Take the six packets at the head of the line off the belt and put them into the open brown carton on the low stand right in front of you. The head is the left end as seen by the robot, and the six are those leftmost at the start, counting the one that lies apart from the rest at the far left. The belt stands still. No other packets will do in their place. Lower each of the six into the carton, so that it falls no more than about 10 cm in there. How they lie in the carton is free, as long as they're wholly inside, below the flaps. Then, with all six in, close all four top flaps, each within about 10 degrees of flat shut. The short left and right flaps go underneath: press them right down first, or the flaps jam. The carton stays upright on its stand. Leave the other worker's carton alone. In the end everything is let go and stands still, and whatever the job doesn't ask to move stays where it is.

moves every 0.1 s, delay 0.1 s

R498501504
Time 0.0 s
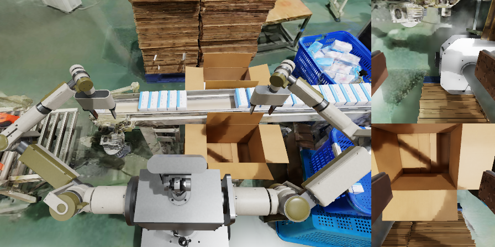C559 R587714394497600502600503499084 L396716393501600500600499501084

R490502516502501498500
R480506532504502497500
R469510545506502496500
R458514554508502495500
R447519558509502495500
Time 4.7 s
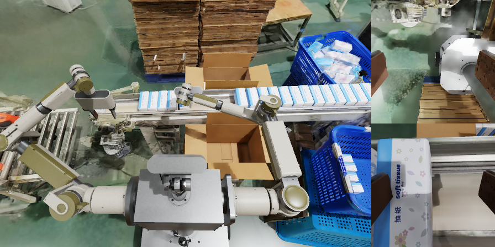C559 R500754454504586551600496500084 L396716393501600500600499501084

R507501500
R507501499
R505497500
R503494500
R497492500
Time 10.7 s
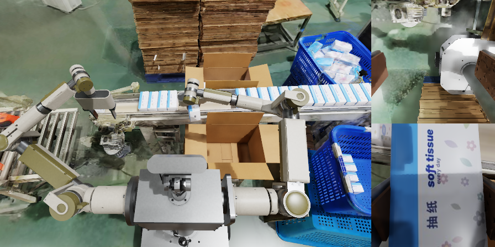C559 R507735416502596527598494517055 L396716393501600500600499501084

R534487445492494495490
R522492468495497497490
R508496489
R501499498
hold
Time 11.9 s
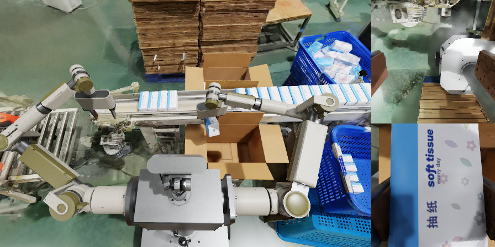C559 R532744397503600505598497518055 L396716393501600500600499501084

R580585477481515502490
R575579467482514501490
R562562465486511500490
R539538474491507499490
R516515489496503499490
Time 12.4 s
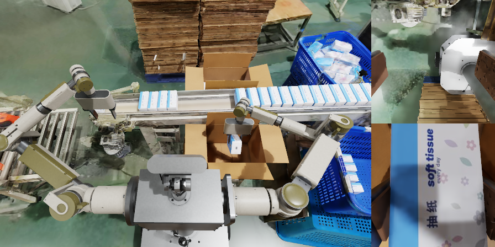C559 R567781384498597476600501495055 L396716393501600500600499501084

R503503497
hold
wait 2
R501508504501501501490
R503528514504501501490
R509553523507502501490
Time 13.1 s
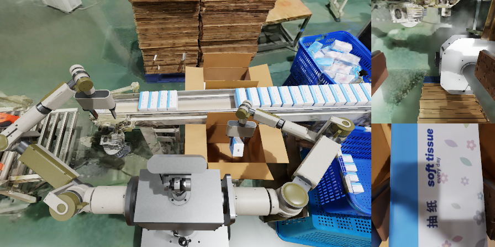C559 R570788386497597477600501493055 L396716393501600500600499501084

R515573525509501501490
R523583521510499500490
R528584514510498499490
R529577505508497497490
R525561498506496497490
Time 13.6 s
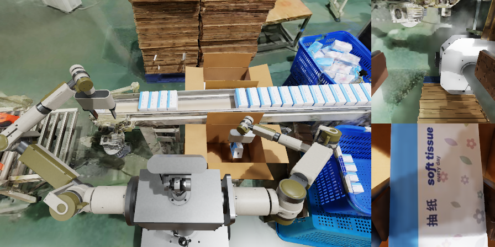C559 R580825397497600495600503496055 L396716393501600500600499501084

R515538496504496498490
R506514496
R501503498
hold
hold
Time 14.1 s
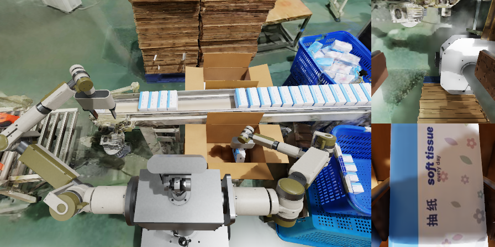C559 R586838396500600500600500500055 L396716393501600500600499501084

hold
R500500500500500500529
R500500500500500500529
R500500500500500500513
hold
hold
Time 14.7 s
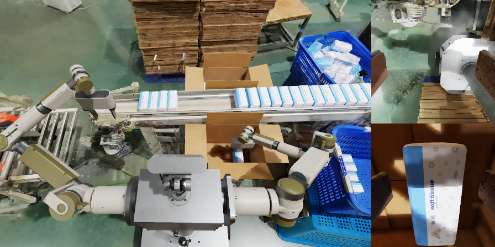C559 R586838396500600500600500500084 L396716393501600500600499501084

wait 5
R489490501499500501500
R462462502496499502500
R436430499493497502500
R428410491492493501500
R437405482493490498500
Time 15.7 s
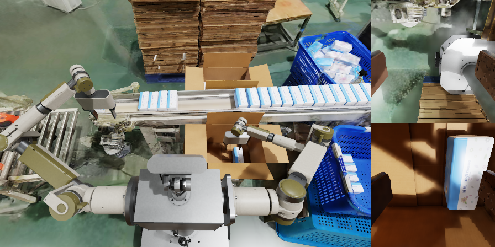C559 R568818394498600491600502502084 L396716393501600500600499501084

R455418478495490496500
R476447485498492496500
R491479494500496498500
R498496500
hold
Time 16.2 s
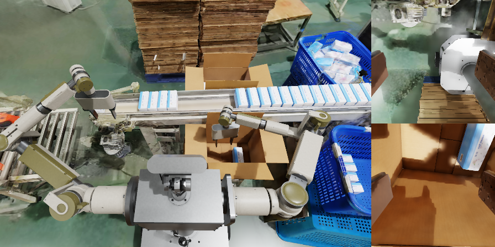C559 R551789387505599484599498515084 L396716393501600500600499501084

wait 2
R493494506502500501500
R474478522507498501500
R451458538512496501500
R431440545517494502500
R420427542520493502500
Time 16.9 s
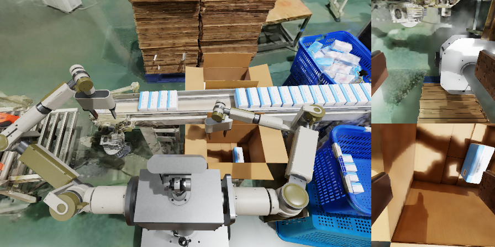C559 R537777398504600497598497518084 L396716393501600500600499501084

R419423533520493502500
R425429521518493501500
R440444510515495500500
R462465503509497500500
R485486500503498500500
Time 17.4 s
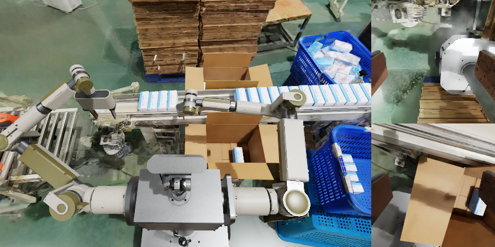C559 R500743411500596528596492527084 L396716393501600500600499501084

R497497499
hold
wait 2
R497501505501501501500
R489502516502503502500
R481503529503505502500
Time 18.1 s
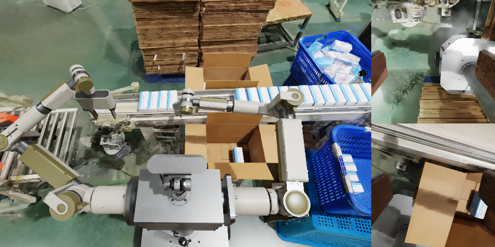C559 R497741414500595531596492526084 L396716393501600500600499501084

R475505539505506503500
R472508546506507504500
R474511548506508503500
R477512547507509502500
R480513542507508501500
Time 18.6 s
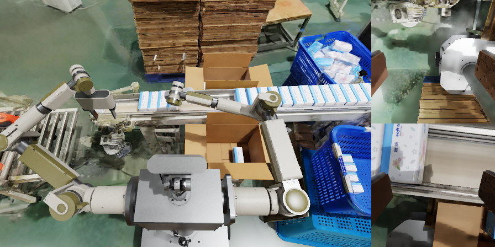C559 R485744438499591541599495512084 L396716393501600500600499501084

R487514537506507500500
R492513530505506500500
R495510520504505499500
R497506510502503499500
R497503502
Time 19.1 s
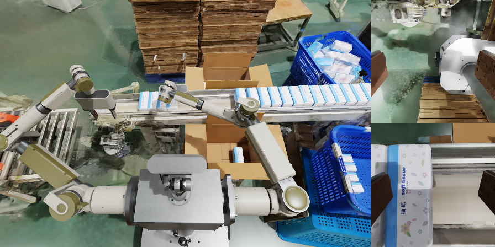C559 R480750454505587550600494500084 L396716393501600500600499501084

hold
hold
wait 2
R501506501
R501512501
R501511501
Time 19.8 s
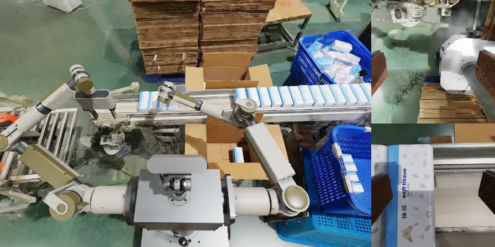C559 R480753455505586550600494500084 L396716393501600500600499501084

R501506500
R500504499
R500504500
R500503500
R500503500
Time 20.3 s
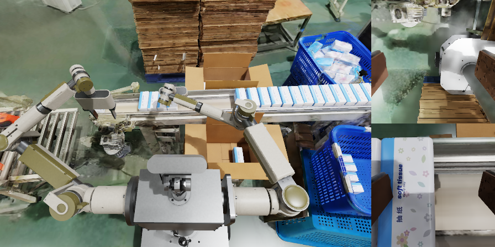C559 R480755455505586550600494500084 L396716393501600500600499501084

R500504500
R502503500
R505502500
R506501500
R506501499
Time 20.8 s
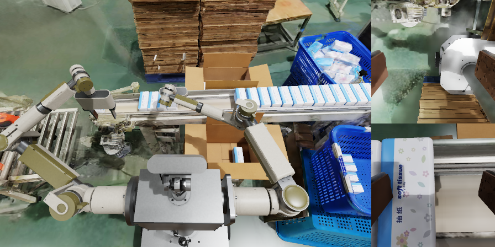C559 R480755455504586551600495500084 L396716393501600500600499501084

R507501499
R507501500
R507501500
R507501500
R507501500
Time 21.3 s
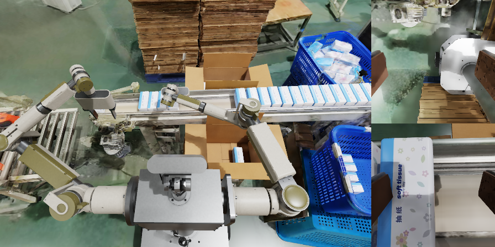C559 R483755455504586551600495500084 L396716393501600500600499501084

R507501500
R507502500
R506502500
R507501500
R507501499
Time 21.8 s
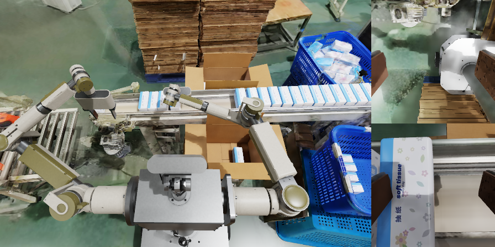C559 R485755455504586551600495500084 L396716393501600500600499501084

R507501500
R507501500
R505498500
R503494500
R497492500
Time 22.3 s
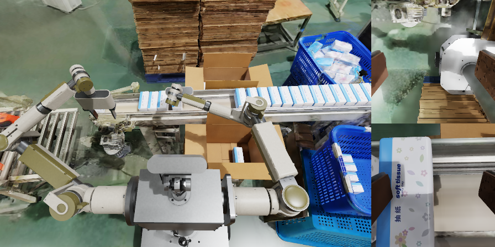C559 R488755455505586550600495500084 L396716393501600500600499501084

R492490500
R494494500
R493494500
R491492500
R491492499
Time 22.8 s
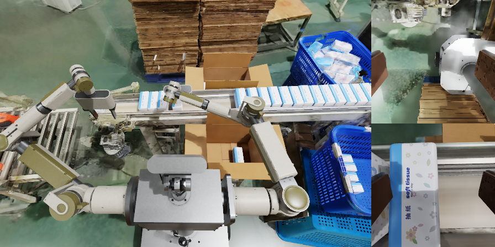C559 R486752455505587550600494500084 L396716393501600500600499501084

R495496500
hold
hold
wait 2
R496503498
R491507496
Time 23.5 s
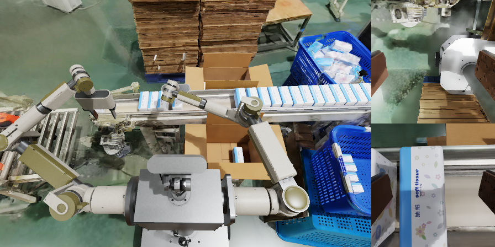C559 R484750455505586550600494500084 L396716393501600500600499501084

R489508496
R492507497
R497509498
R500513500
R501515500
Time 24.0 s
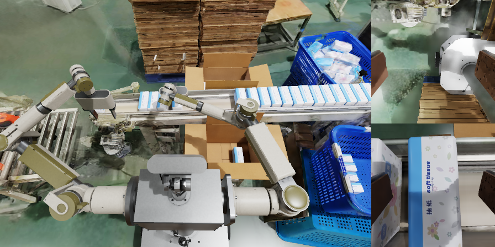C559 R481754453505586550600494500084 L396716393501600500600499501084

R501515500
R500509500
R501509499
R501512500
R501514500
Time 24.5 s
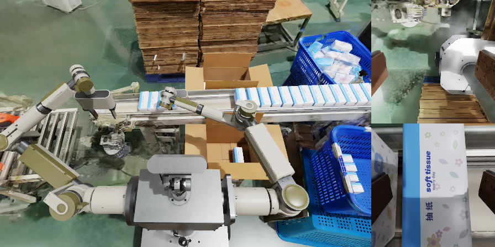C559 R481760453505586550600494500084 L396716393501600500600499501084

R500514499
R501509499
R501503500500500500460
R500500500500500500460
R500500500500500500479
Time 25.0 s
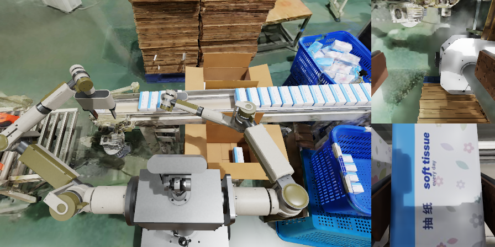C559 R481765453505586550600494500059 L396716393501600500600499501084

R500500500500500500487
R500500500500500500487
R500500500500500500487
R500494500
R499488500
R499486501
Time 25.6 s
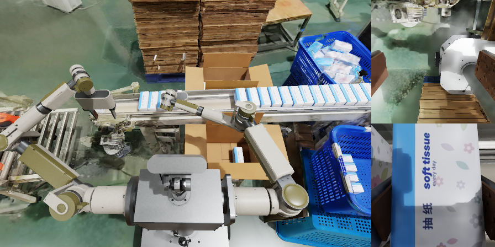C559 R481763453505587550600494500055 L396716393501600500600499501084

R499485501
R499485500
R499486500
R499486501
R499485501
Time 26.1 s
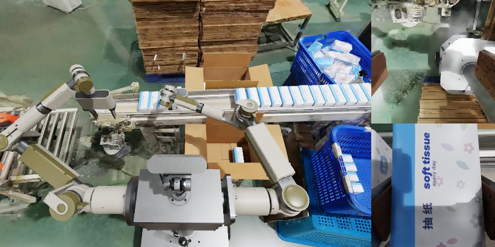C559 R480756453505587550600494500055 L396716393501600500600499501084

R499485500
R500485500
R500486501
R499486501
R499492500
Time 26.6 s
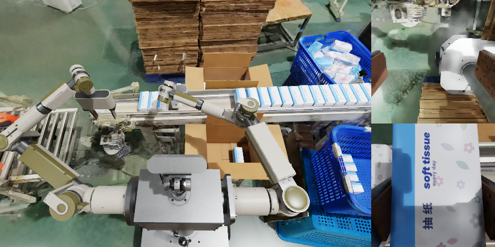C559 R480749453505587550600494500055 L396716393501600500600499501084

R500497500
hold
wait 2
R500499498499500500490
R501495490497498501490
R504489480495496502490
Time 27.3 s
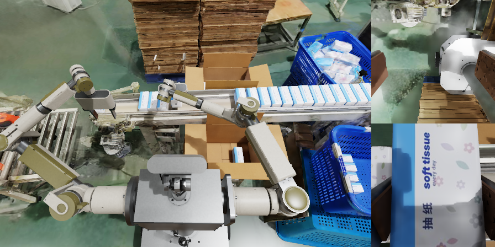C559 R480747452504587549600495501055 L396716393501600500600499501084

R509484470492495502490
R515480460491494501490
R521478451490493501490
R527479444489492500490
R533480439489492498490
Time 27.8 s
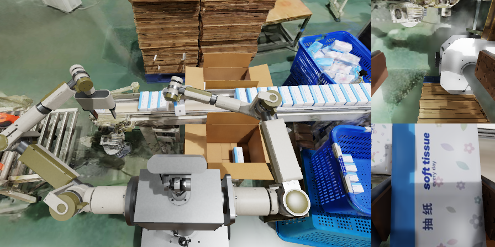C559 R486739429497594533599498514055 L396716393501600500600499501084

R535483436490492497490
R537485440490493496490
R535488448492494496490
R528492461495496497490
R517495477497498498490
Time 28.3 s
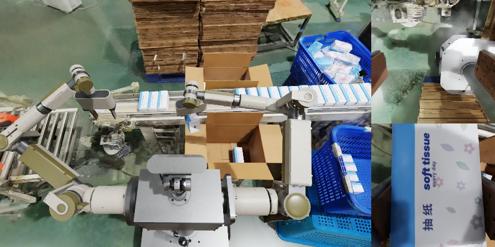C559 R503732397500599514596496527055 L396716393501600500600499501084

R506498492
hold
hold
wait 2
R507506503498501501490
R524524508493505502490
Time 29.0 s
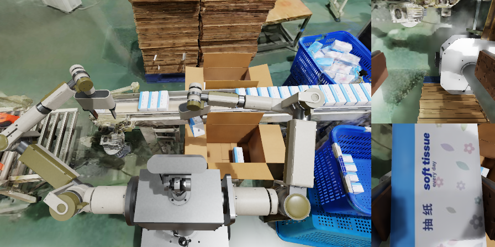C559 R507731394501599512596496528055 L396716393501600500600499501084

R546548511487510502490
R564571507483514502490
R578587497480517501490
R584592483479517499490
R581587471480516497490
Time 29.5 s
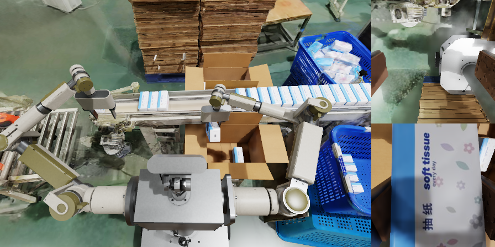C559 R537763396498599485600503505055 L396716393501600500600499501084

R565570467484512496490
R542542476491507498490
R516516488496503499490
R503503497
hold
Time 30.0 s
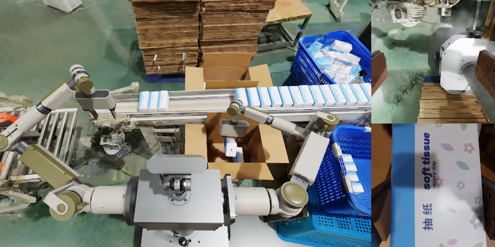C559 R561788384498594467599499490055 L396716393501600500600499501084

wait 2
R499506503501500500490
R497523510504500500490
R494544516508500499490
R492559518510499499490
R489568517511498499490
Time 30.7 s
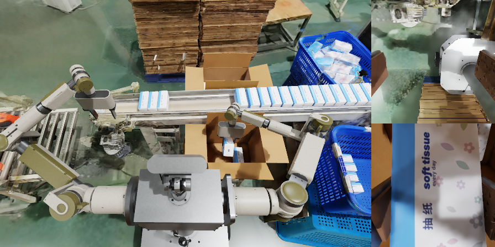C559 R559801391499597476599499490055 L396716393501600500600499501084

R487570514512496499490
R485567509511495500490
R484557502509495501490
R487543500508495501490
R492527498504497500490
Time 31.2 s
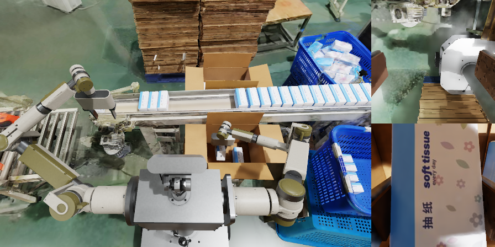C559 R552834398500600498600500497055 L396716393501600500600499501084

R497510497
R499502499
R499500500
hold
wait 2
R500500500500500500529
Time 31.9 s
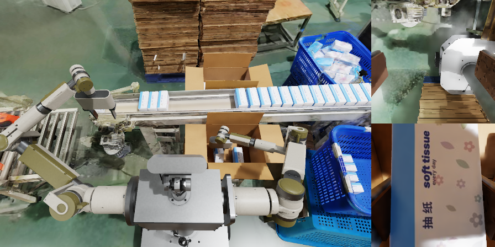C559 R550839397500600499600500499055 L396716393501600500600499501084

R500500500500500500529
R500500500500500500513
hold
hold
hold
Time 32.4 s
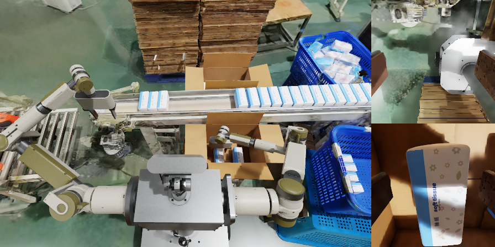C559 R550839397500600499600500499084 L396716393501600500600499501084

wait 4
L500501506500500499500
L498505522501500496500
L494511542503500494500
L487518558505500493500
L477526569506500493500
L464534574507500496500
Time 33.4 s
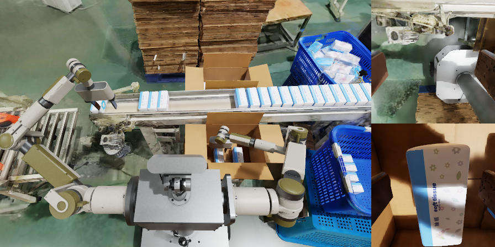C559 R550839397500600499600500499084 L392721414511599507599489500084

L452542572507499498500
L443547565506499501500
L439548552505499504500
L443544539504499505500
L454535525503499505500
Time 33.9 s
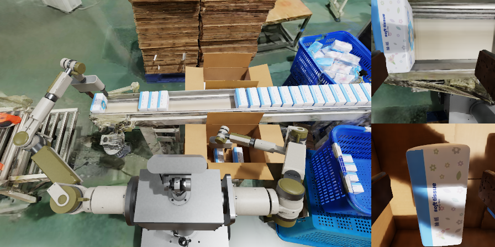C559 R550839397500600499600500499084 L364743449511598520599489499084

L471522513502499503500
L489509504
L499502500
hold
hold
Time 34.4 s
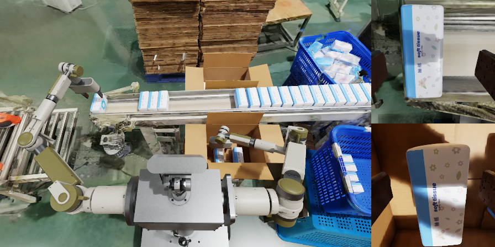C559 R550839397500600499600500499084 L354751454507597522600493499084

hold
L499506501
L498512501
L497514501
L497514501
L497514501
L497514500
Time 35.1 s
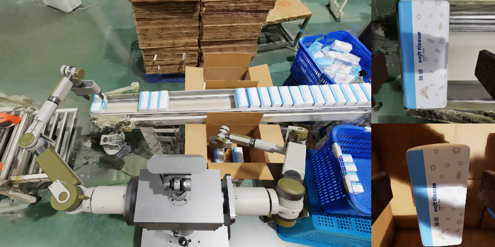C559 R550839397500600499600500499084 L353758455507597522600493499084

L498511500
L499511500
L500513500
L501514500
L501514500
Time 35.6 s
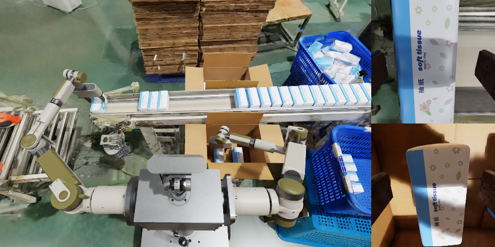C559 R550839397500600499600500499084 L353765455507597522600493499084

L501510499
L500504499500500500460
L500501500500501500460
L500500500500500500479
L500500500500500500487
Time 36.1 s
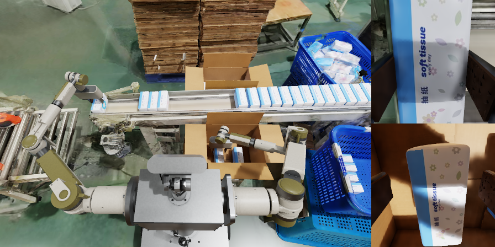C559 R550839397500600499600500499084 L353767455507597522600493498055

L500500500500500500487
L500500500500500500487
L504496500
L508492500
L506493500
L508497501
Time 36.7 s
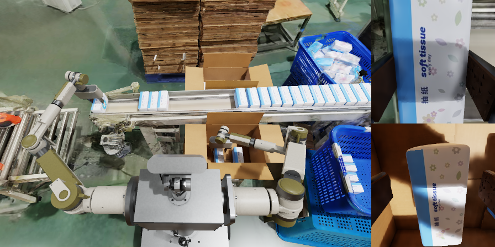C559 R550839397500600499600500499084 L354766455507597522600494499055

L512499500
L514499500
L514499500
L514499500
L514499500
